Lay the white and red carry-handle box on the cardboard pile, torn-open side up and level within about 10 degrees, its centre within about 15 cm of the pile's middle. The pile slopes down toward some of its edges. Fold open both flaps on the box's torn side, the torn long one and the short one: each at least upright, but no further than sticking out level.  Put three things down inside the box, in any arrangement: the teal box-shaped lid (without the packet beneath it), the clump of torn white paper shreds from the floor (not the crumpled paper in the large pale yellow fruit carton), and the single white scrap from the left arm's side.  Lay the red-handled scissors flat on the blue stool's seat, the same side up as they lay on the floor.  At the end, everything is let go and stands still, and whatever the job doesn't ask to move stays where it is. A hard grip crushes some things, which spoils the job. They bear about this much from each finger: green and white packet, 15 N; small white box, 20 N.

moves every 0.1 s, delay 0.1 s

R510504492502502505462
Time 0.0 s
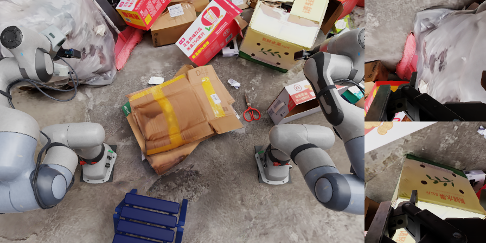C567 R639706413499588547400497503087e625666264 L374706416501587549400499502087e388666266

R520508485503503509462
R541512471506505516463
R555514459508506521479
R560515445511507524494
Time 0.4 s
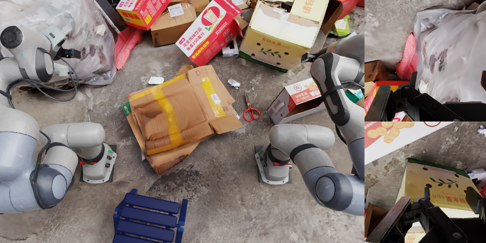C567 R647709410494588548401488508053e624668262 L374706416501587549400499502087e388666266

R556515436512506524500
R545520435513507527500
R537524438514508529500
R525527452515510532500
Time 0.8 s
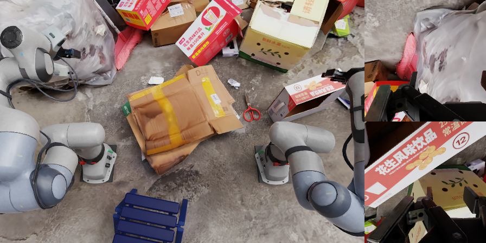C567 R667716392477579556409462515049e620679254 L374706416501587549400499502087e388666266

R517528465516510534500
R509524478516511535500
R505520487516510536500
R504517492515510536500
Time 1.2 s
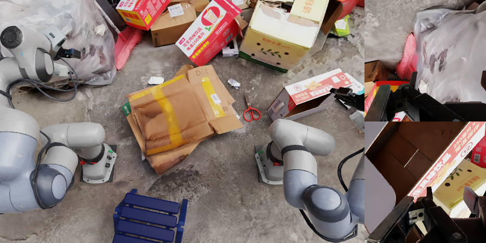C567 R676726380461560570429432518049e615687250 L374706416501587549400499502087e388666266

R506516494515511537500
R508517495514511537500
R510518495513511537500
R512518496511511535500
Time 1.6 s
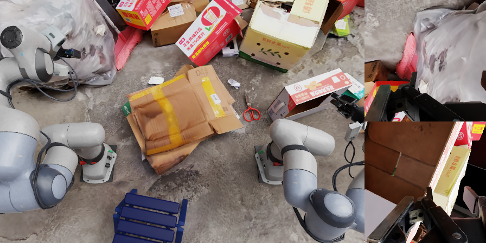C567 R677732377453531583461409512049e616692248 L374706416501587549400499502087e388666266

R514518497511511534500
R512514499508508527500
R511510500506506521500
R508505502503503513500
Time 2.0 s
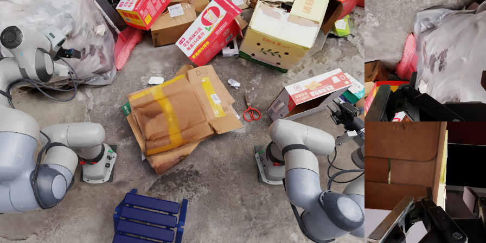C567 R680738375456507590492400504049e618695247 L374706416501587549400499502087e388666266

R506501503501502507500
R504499503500501504500
R502499503500500503500
R502499503500500503500
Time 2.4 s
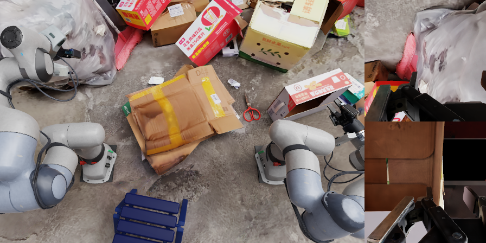C567 R681739375458502591499400501049e620696246 L374706416501587549400499502087e388666266

R502499503
R501499503
R501500502
hold
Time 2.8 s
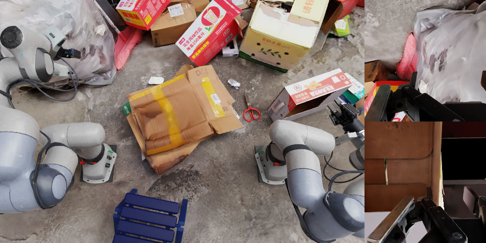C567 R682738376458501591501400501049e621695247 L374706416501587549400499502087e388666266

hold
hold
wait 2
R495500511
R490501522
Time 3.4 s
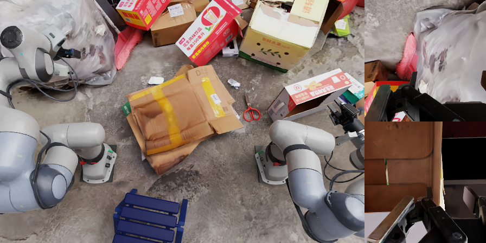C567 R682739376458501591501400501049e622694247 L374706416501587549400499502087e388666266

R482502536501501501500
R476502546
R476500543
R479497536504500499500
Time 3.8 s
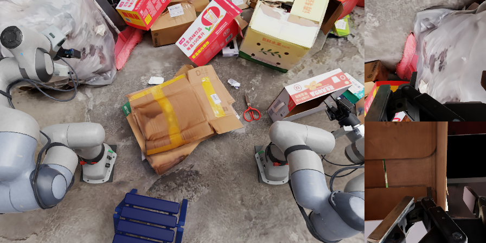C567 R679740385459502591503400503049e626694247 L374706416501587549400499502087e388666266

R486494522505500498500
R493492512505501498500
R497490506506501498460
R498490504506502498460
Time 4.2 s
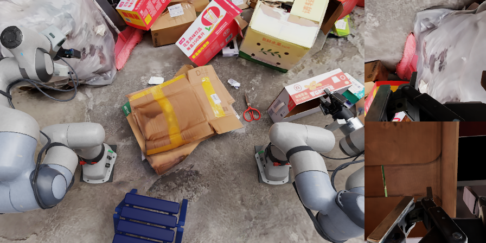C567 R675742391457503590504400505049e631695247 L374706416501587549400499502087e388666266

R498490504506502498460
R498489505506502498466
R498490505505501499481e497509497
R497497503502501499491e498504499
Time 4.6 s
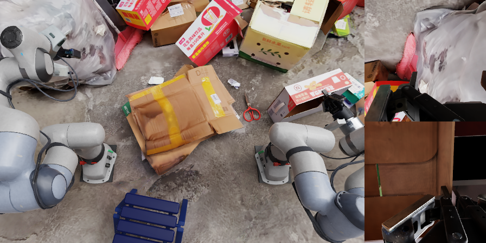C567 R675740392458500591503400501006e631696247 L374706416501587549400499502087e388666266

R497498501
R497498500
R497498500
R497498500
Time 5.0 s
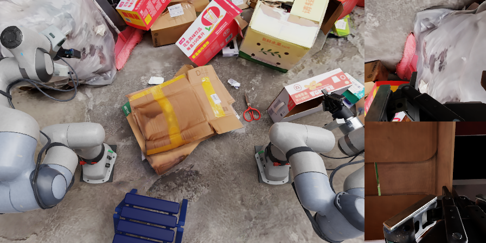C567 R675740392459499591502400500004e631697246 L374706416501587549400499502087e388666266

R498498500
hold
R503499499
R504499499
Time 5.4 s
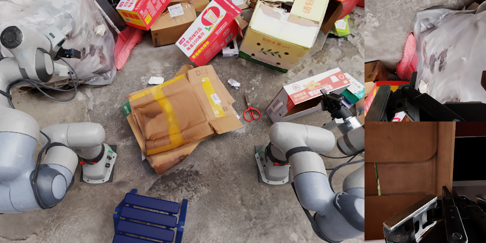C567 R673740393458499591502400500004e631697246 L374706416501587549400499502087e388666266

R503499499
R503499499
R503499500
R502499500
R502499500
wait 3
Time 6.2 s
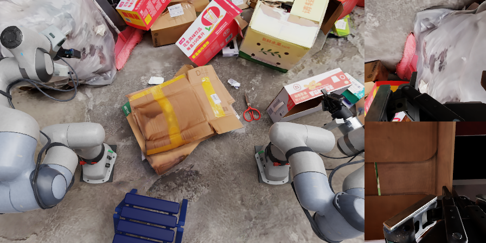C567 R674739392459498591503400499004e630697246 L374706416501587549400499502087e388666266

hold
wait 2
R495487495500495495496
R491474490500491491496
R482449489499486485496
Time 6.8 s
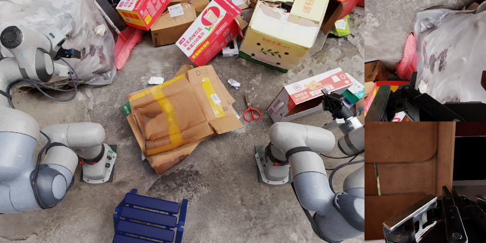C567 R674738392457499590500400499004e630696246 L374706416501587549400499502087e388666266

R475431489498484483496
R467417494498485483496
R462410500499486484496
R459408506500487486496
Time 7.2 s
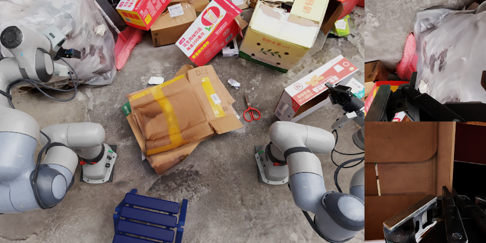C567 R667718391444510582483402500004e626694247 L374706416501587549400499502087e388666266

R458408509501487488496e514505499
R454409512501485487496e530495503
R451413514500483485496
R443424516498478479496
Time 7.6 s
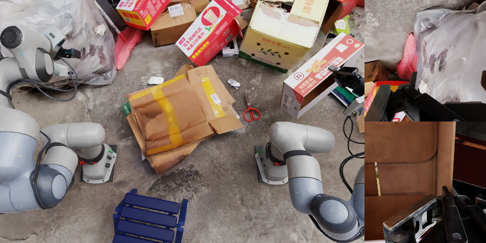C567 R654690393437518575468405496004e627695247 L374706416501587549400499502087e388666266

R436432517497474475496
R433453517496470471496
R435473519495468469496
R435501521494469466496
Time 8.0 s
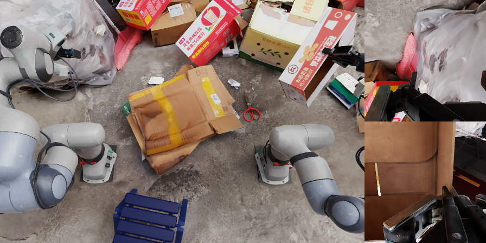C567 R633668395427534559448416484004e642689251 L374706416501587549400499502087e388666266

R435521522494469462496
R429537518495471462496
R424546513496473463496
R423553509496476466496
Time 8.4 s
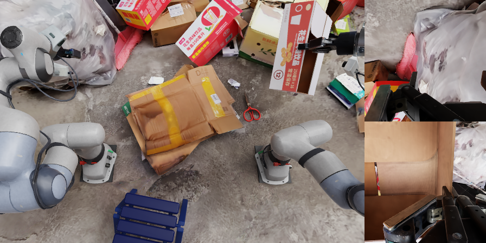C567 R608669397426558535433434467004e653676262 L374706416501587549400499502087e388666266

R423556505497478468496
R424559504498480471496
R424561505499481474496
R424564504500482476496
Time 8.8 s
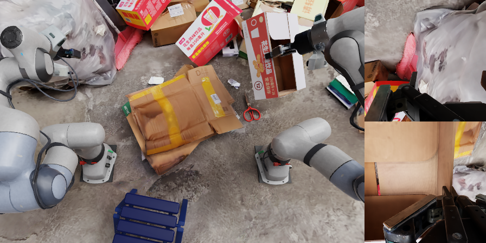C567 R582682395439577518426452452004e653664272 L374706416501587549400499502087e388666266

R424564503499483477496
R422564501499484479496
R421563500499485480496
R418560497498486480496
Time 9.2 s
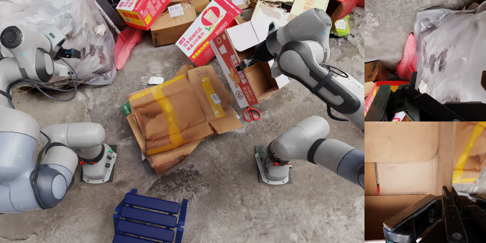C567 R557698392453588510428468439004e649655283 L374706416501587549400499502087e388666266

R416557493497486481496
R414551488497486481496
R414548484497486481496
R417541474498487481496
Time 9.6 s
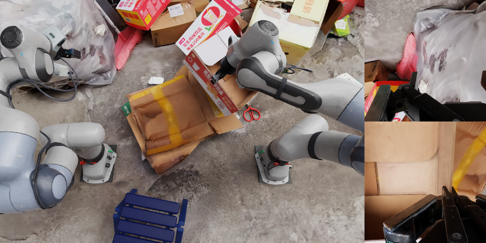C567 R532712384466594503433478429004e639645297 L374706416501587549400499502087e388666266

R420535466499488482496
R431519452499490485496
R442507441499492487496
R458498432500493488496
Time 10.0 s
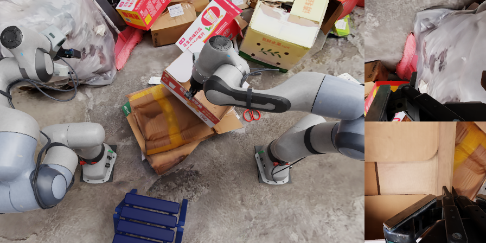C567 R508720368478598498439485422004e626640309 L374706416501587549400499502087e388666266

R470494427501494489496
R479510438501493487496
R484527450501492485496
R490557477501489482496
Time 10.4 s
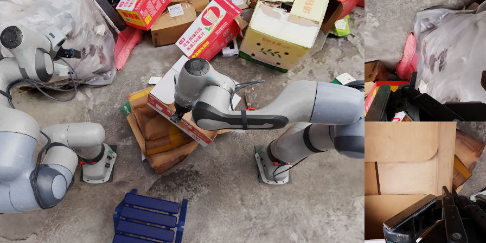C567 R497717342485599497445489418004e621640312 L374706416501587549400499502087e388666266

R493580497500487481496
R494583512499489482496
R493578517498491485496
R493562516499494489496
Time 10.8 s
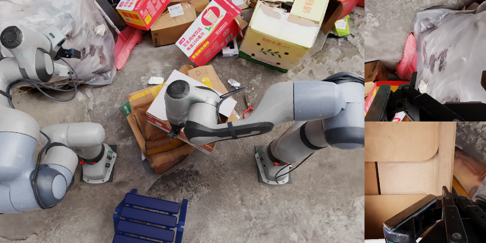C567 R497734335500600496453497412004e612640318 L374706416501587549400499502087e388666266

R494547514500496493496
R496529512502497496496
R498517511503498497496
R499511510503499497540
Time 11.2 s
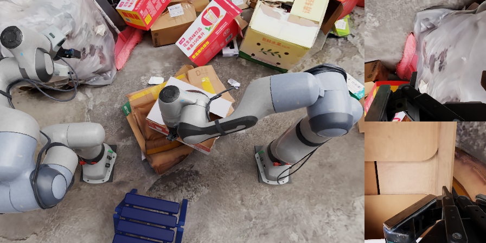C567 R495746336506600494456497410004e605641326 L374706416501587549400499502087e388666266

R499509511503499497540
R499510512502499497540
R500511513502499497529
R502512513502499497516
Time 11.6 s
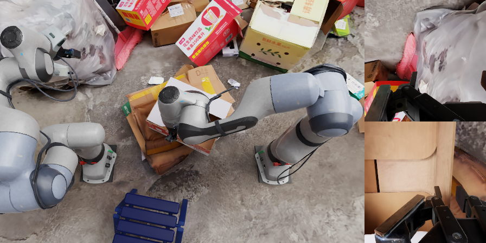C567 R494745335505600494456497410034e604641326 L374706416501587549400499502087e388666266

R502513513502499496500
R502512512502499497500
R501511508
R500507504
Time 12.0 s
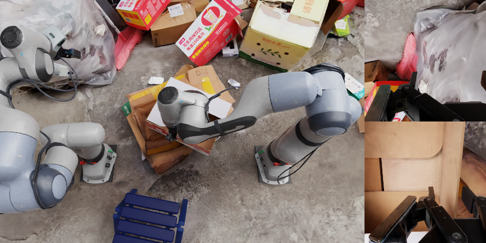C567 R495747338507600497457500410045e603642327 L374706416501587549400499502087e388666266

R499502501
R498498499
R499496498
R500496499
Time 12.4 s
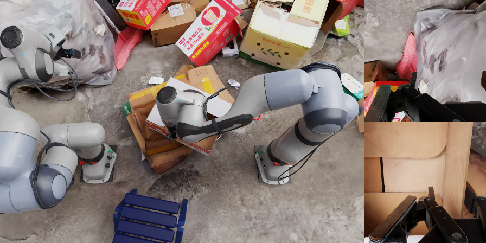C567 R495749339508600496457500410045e602642329 L374706416501587549400499502087e388666266

R502498500
R503499501
R503499501
R503499501
R503499501
R503499501
R501484500
R499470499
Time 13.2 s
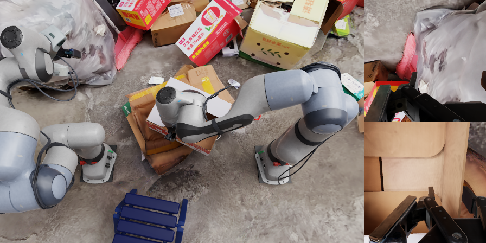C567 R495749338508600496457500410045e602642329 L374706416501587549400499502087e388666266

R503458506506500498540
R508452513512500496540
R522456528524500492540
R532462539534499489530
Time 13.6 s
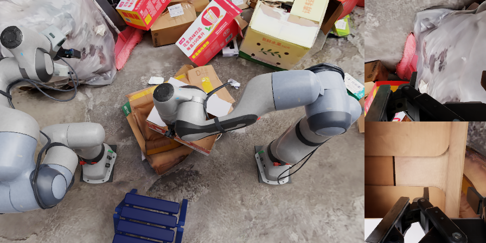C567 R496738342512599504457509410064e604641326 L374706416501587549400499502087e388666266

R539467545540499487517
R542470546542498486505
R539478542538498488500
R536487539533498489500
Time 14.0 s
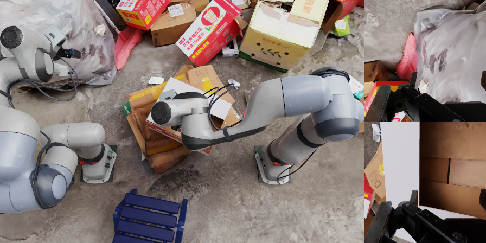C567 R507727356526586543462550422087e607641323 L374706416501587549400499502087e388666266

R532511537521498493500
R529531537512499495500
R526543537505499497500
R523549537
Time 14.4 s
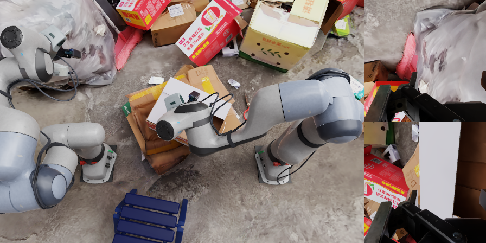C567 R516728367532571562468570437087e607641322 L374706416501587549400499502087e388666266

R520542534
R517533529
R515521526
R513513524
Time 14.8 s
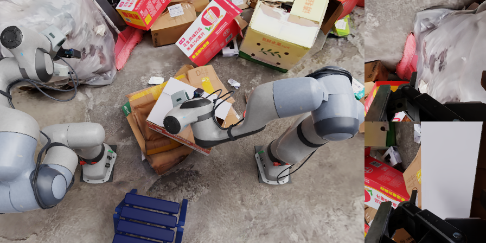C567 R522739378534570563468571438087e607641323 L374706416501587549400499502087e388666266

R510495518499497501500
R509479512499497501500
R508462509499496500500
R508452508499496500500
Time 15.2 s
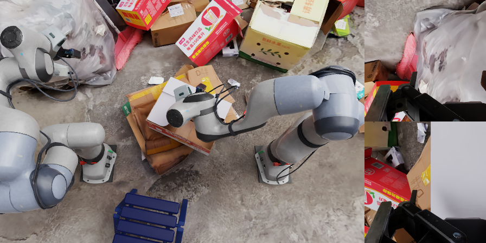C567 R524737384533570563467572439087e609640323 L374706416501587549400499502087e388666266

R513450514498497500500
R517452520496499500500
R522464529495499499500
R525475537494499499500
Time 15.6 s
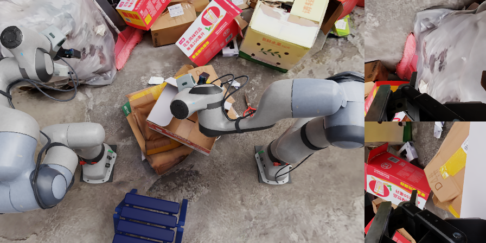C567 R527722390531568567468574441087e616639317 L374706416501587549400499502087e388666266

R525491539494499499500
R523503539494499500500
R520512534495498500500
R518517530496497500500
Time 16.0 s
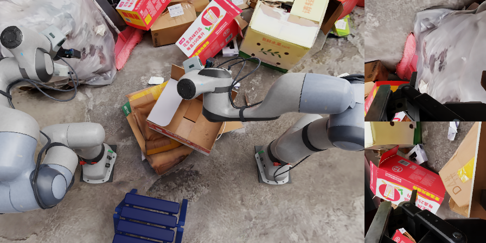C567 R534715403533569565467572440087e619639316 L374706416501587549400499502087e388666266

R512514518497496499500
R508510509498496499500
R504506502499496499500
R501504500499496499500
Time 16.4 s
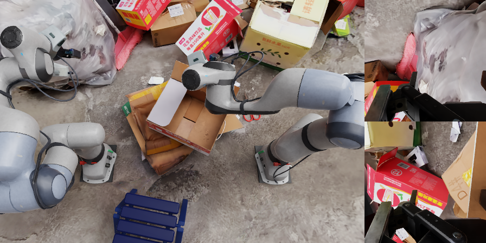C567 R537718409533571563466571438087e619639317 L374706416501587549400499502087e388666266

R501504500499496499500
R501504500499496499500
R502504500499497499500
R503502500
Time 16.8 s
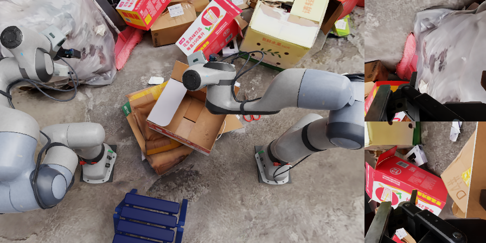C567 R537719409532571563467571437087e620639316 L374706416501587549400499502087e388666266

R502501500
hold
hold
hold
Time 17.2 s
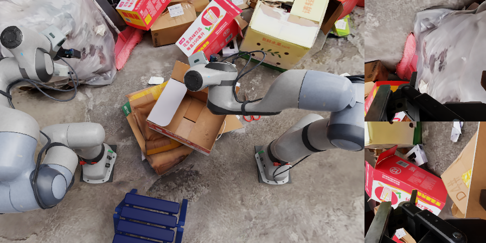C567 R538719409532571563469571437087e620639315 L374706416501587549400499502087e388666266

hold
hold
R493499486500500500462
R486496472500500500462
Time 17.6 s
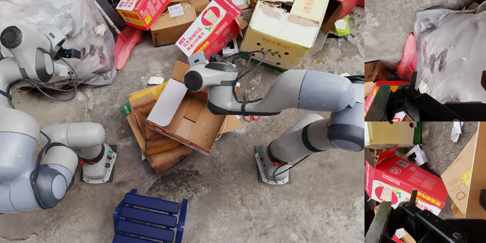C567 R538719409532570564469571437087e620639315 L374706416501587549400499502087e388666266

R477499455497499506463
R471501442495499512479
R468510437489496523494
R466519438486493533500
